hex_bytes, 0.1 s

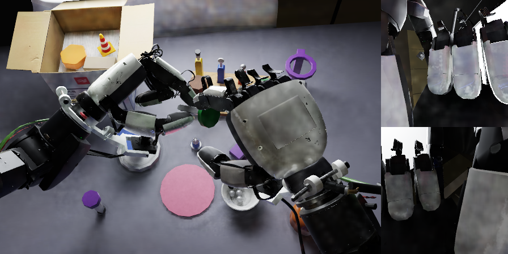R -14 444 237, -94 30 19, 6 66 -75, 48, tips 39 108 69, 43 35 75, 22 73 5, 37 71 -9, 48 71 -25. L -37 505 297, 85 -28 -44, 35 -33 88, 7, tips 45 -87 67, 44 -52 69, 22 -72 11, 34 -72 -3, 47 -70 -18. Camera 712, -7 88 47, 100 8 0

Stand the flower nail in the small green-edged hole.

7F57FE7FE8008008006B88008008008008008008008008008008008008008008007CE7D2806804798806FFF800800800800800800800800800800800800800800800
